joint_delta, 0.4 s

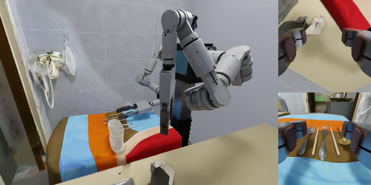R joints -61 94 -10 -85 -50 99 97, 564 -111 54, 98 -5 -17, -5 -100 -2, 101. L joints -151 -69 115 -106 -74 145 -22, 441 443 261, -7 -4 -100, -66 -74 7, 102. Camera 759 927 631, -32 -88 -34, -94 34 0

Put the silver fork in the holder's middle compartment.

R483544532574500498512500 L493522534499483458494458
